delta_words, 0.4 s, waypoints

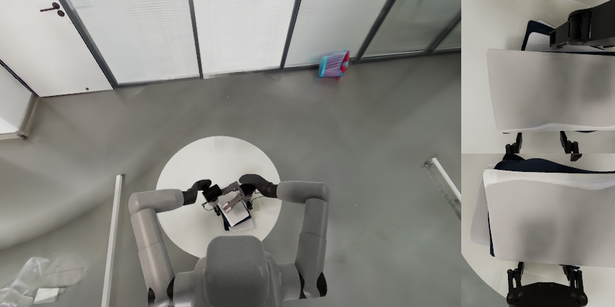R 87 1244 355, 0 100 0, -55 0 83, 71. L -89 1244 322, 0 100 0, 56 0 -83, 71. Camera 1321, 0 88 48, 100 0 0

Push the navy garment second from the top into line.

R left 2 up 6 near 16 cw 3 L right 14 up 4 away 2 cw 3
